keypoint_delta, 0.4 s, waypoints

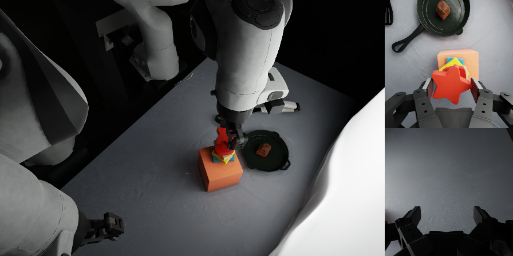R -189 471 50, 0 100 -1, -96 0 -29, 82. L 89 495 294, 1 100 0, 20 0 -98, 56. Camera 701, 0 84 53, 100 0 0

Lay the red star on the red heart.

R500500499505500503497501500 L497501489488500538508500461
